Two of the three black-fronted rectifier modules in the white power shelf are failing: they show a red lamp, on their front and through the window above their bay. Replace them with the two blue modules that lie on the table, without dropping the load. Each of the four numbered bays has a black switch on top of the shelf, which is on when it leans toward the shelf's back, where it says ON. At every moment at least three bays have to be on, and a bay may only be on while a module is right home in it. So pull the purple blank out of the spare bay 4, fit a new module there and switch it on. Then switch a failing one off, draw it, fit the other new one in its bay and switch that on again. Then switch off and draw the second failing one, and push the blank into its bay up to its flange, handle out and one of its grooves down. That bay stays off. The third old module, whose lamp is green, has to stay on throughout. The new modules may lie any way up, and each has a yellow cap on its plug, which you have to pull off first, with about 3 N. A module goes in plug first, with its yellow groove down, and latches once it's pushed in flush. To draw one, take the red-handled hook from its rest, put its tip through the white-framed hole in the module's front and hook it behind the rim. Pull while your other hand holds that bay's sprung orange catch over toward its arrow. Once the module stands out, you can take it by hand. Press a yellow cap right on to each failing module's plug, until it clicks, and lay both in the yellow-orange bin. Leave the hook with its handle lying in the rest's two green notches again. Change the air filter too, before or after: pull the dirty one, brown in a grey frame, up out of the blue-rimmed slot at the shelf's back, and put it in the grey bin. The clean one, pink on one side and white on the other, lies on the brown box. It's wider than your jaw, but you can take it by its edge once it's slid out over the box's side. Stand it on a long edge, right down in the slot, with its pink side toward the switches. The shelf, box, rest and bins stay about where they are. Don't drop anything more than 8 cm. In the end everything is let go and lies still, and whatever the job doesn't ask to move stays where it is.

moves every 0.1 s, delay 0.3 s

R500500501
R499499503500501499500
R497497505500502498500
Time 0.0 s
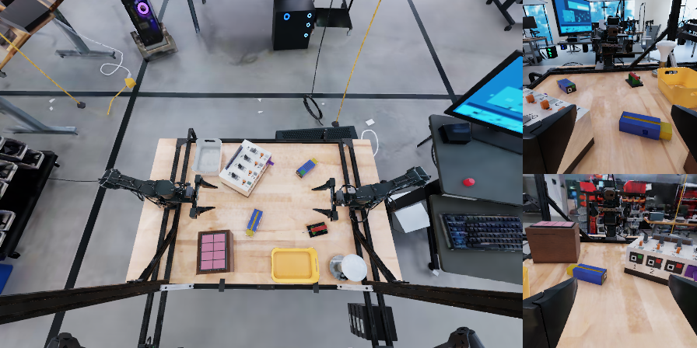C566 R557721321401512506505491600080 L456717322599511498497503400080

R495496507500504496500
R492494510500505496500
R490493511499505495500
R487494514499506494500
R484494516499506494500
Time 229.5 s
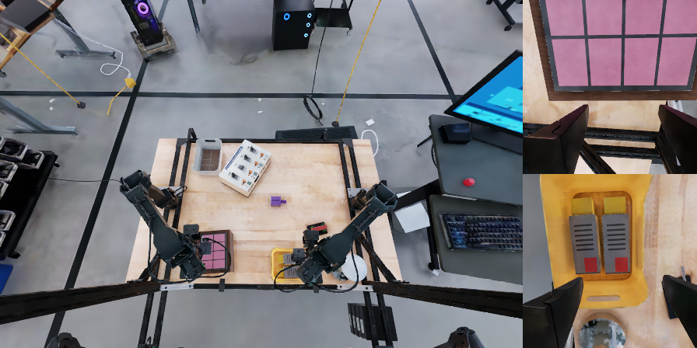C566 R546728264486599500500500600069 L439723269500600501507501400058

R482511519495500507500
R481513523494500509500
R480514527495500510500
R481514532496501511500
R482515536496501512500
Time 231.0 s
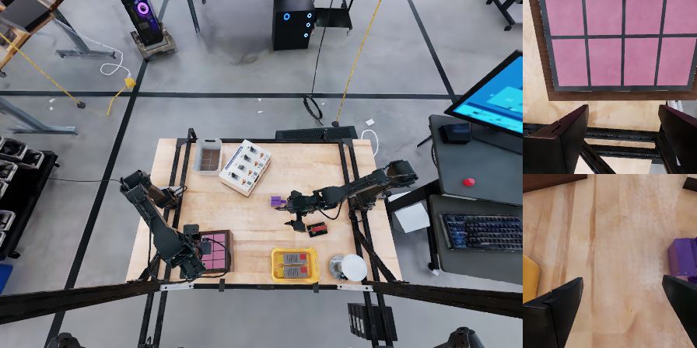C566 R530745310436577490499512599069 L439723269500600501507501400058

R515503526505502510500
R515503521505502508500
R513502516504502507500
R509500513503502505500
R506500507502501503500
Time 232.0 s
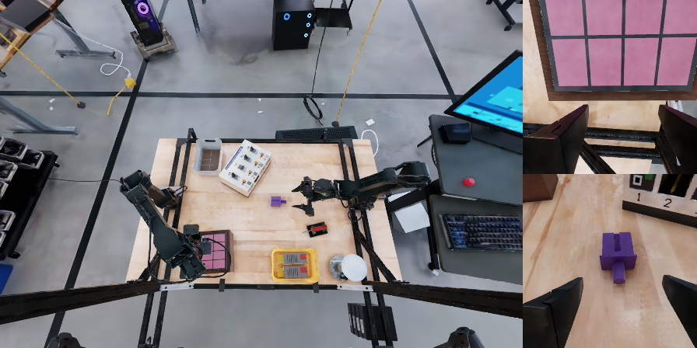C566 R540747330418558502503500600069 L439723269500600501507501400058

R499505500
R500515500
R500518501
R501510501
R500503500
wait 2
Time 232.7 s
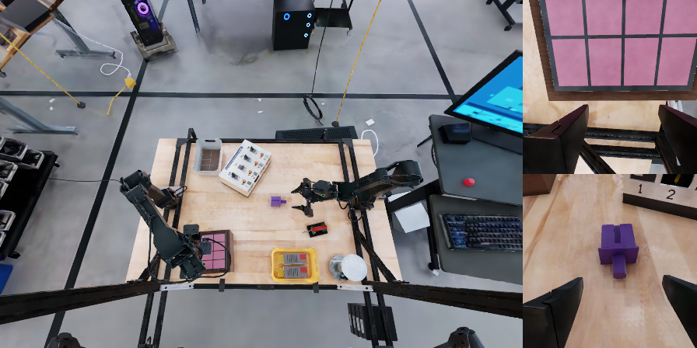C566 R540751330418557502503500600069 L439723269500600501507501400058

hold
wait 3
R495503501500500500474
R491507501500500500474
R487508500500500500483
R487508501
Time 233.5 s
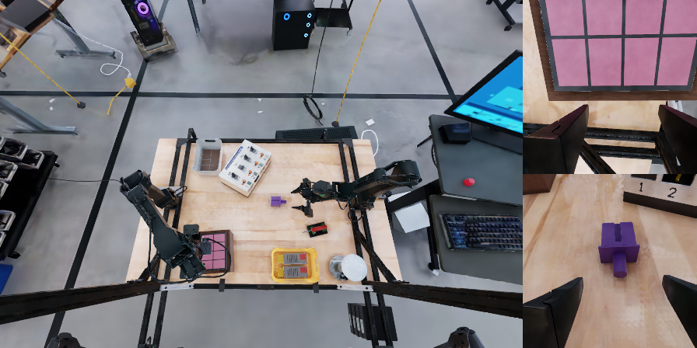C566 R540752330418558502503500600065 L439723269500600501507501400058

R487508501
R488508500
R489509500
R492506501
R493504501500499500500
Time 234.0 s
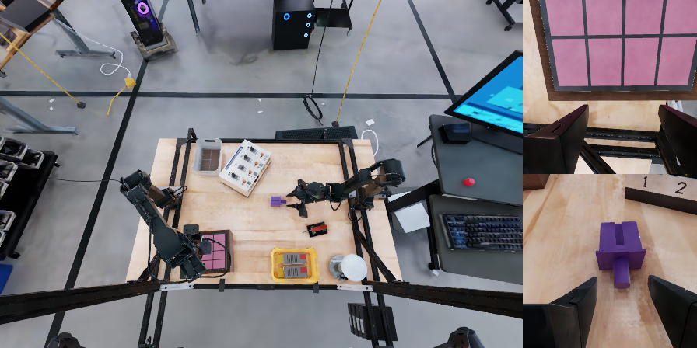C566 R534756330418558502503500600044 L439723269500600501507501400058

R493504501
R495503500500500501462
R499501500500500501462
R501500500500500500475
R501501500500500499490
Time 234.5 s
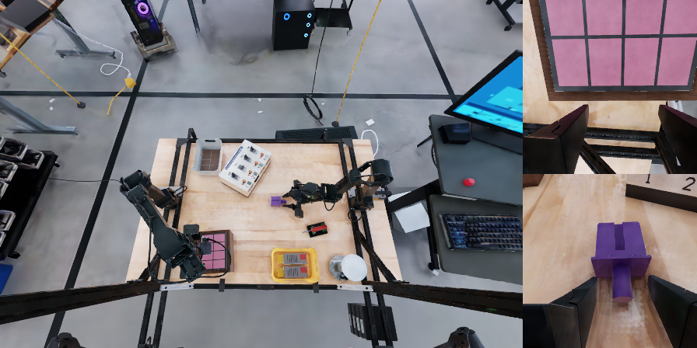C566 R530759330418558502502500600037 L439723269500600501507501400058

R501500500500500500490
R501500500500500500490
R501489501
R501478500
R499471500
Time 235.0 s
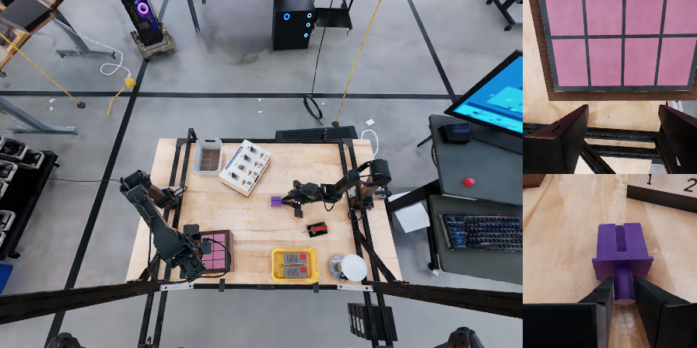C566 R529759330418557501502500600016 L439723269500600501507501400058

R499471500
R499481500
R500493500
hold
hold
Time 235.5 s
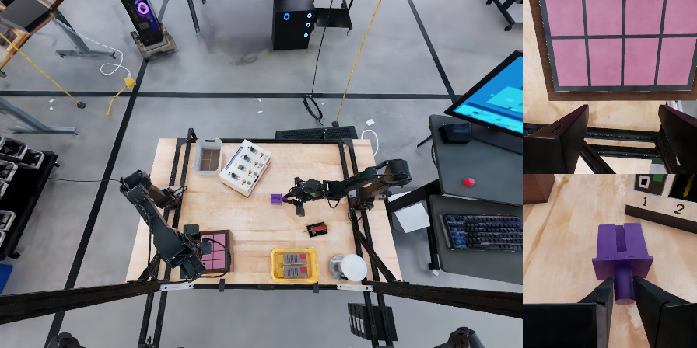C566 R530749330419558501502500600016 L439723269500600501507501400058

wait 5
R495499504500503499490
R485499514499512498490
R474497525499522498490
R468496533499529500490
R469495534500530501490
R475495528500526502490
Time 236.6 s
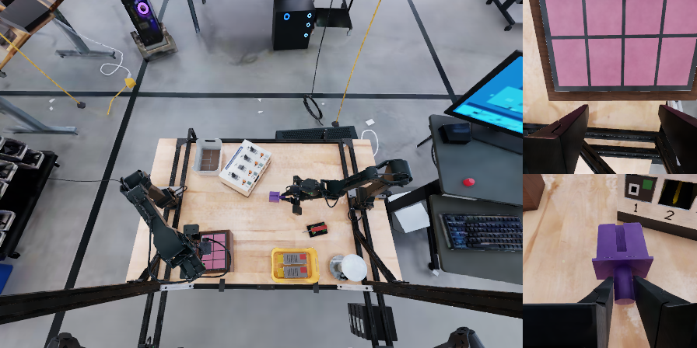C566 R526748334420559510512501599016 L439723269500600501507501400058

R484496517500517502490
R493498508501507501490
R499500502
hold
hold
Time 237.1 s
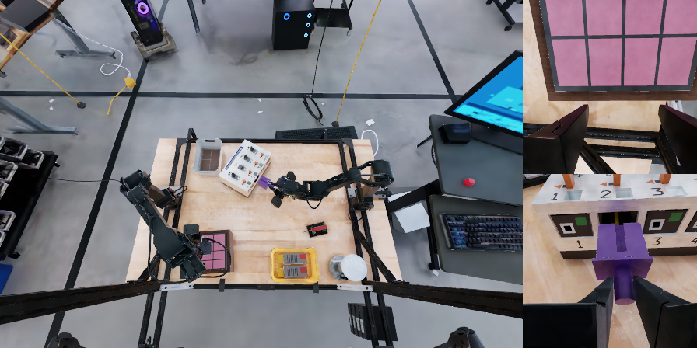C566 R514746346429557541551500586016 L439723269500600501507501400058

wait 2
R498501501
R496500503
R495499503
R495499502
R495498501501500501490
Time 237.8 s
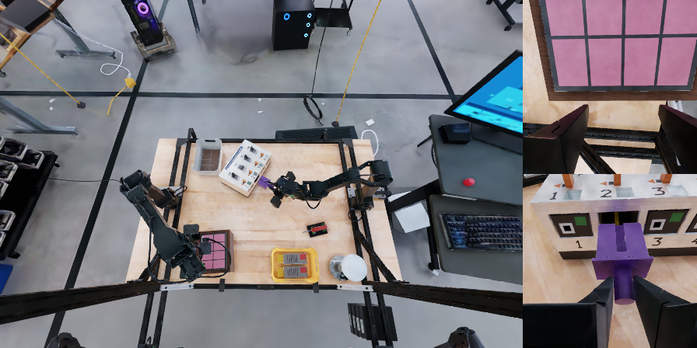C566 R513747347430558542551500586016 L439723269500600501507501400058

R496499502
R497501502
R495499502
R495499502
R495499502
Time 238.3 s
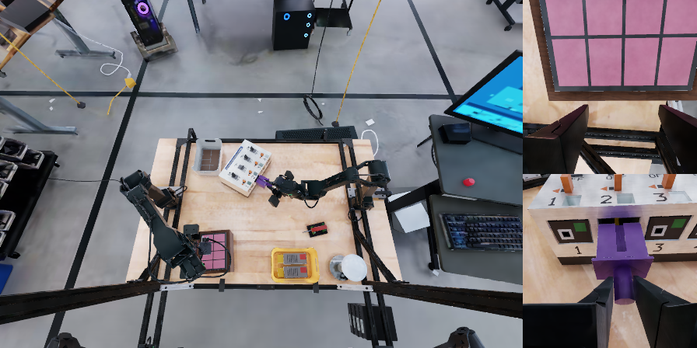C566 R511747348429557542551500586016 L439723269500600501507501400058

R495500502
R495499501
R496499502
R496500502
R495500502
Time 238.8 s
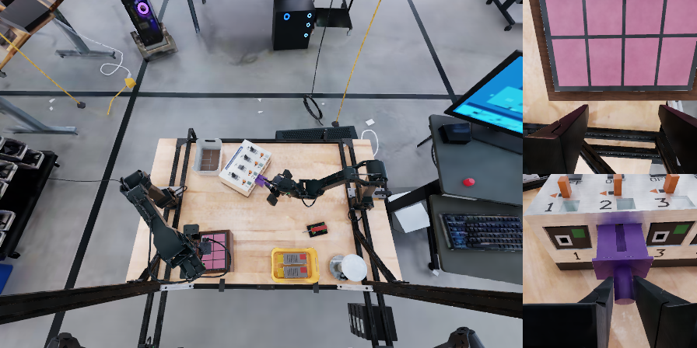C566 R509746349429557542551500586016 L439723269500600501507501400058

R495500502
R495499503
R496499503
R496500502
R495499502
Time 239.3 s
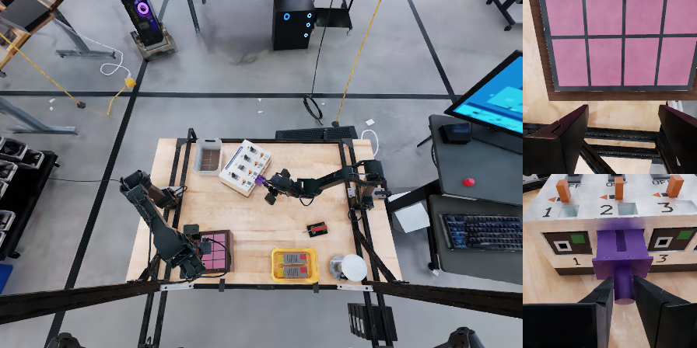C566 R507746350429557542551500586016 L439723269500600501507501400058

R496499501
R497500501
R496500502
R495499502
R496499502
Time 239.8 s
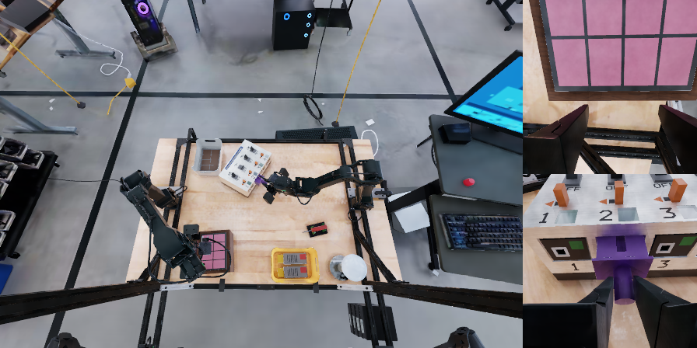C566 R506746351429557542551500586016 L439723269500600501507501400058

R496499502
R495500502
R495499502
R496500502
R495500502
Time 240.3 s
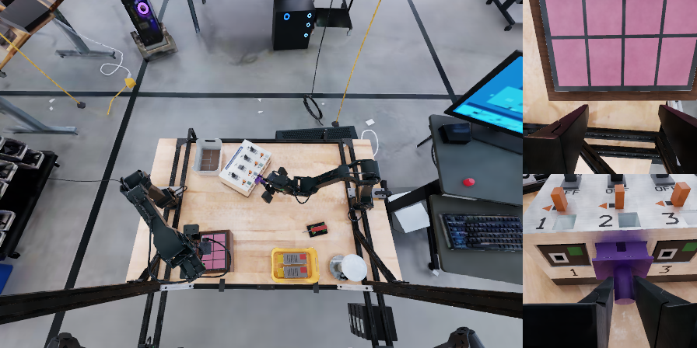C566 R504746352429557542551500586016 L439723269500600501507501400058

R495500502
R495499502
R496499502
R496499502
R495499502
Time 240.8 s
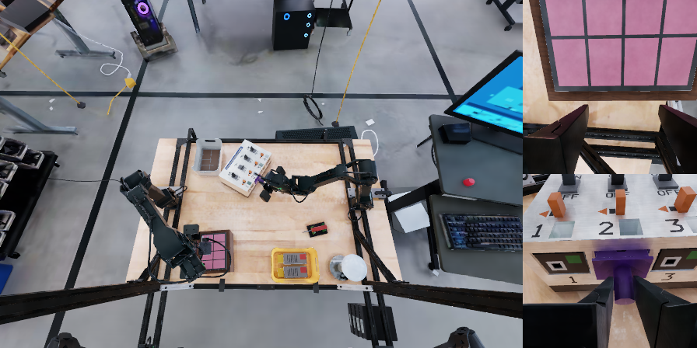C566 R501746354429557542551500586016 L439723269500600501507501400058

R496500501
R498499501
R500500500
R500500500
hold
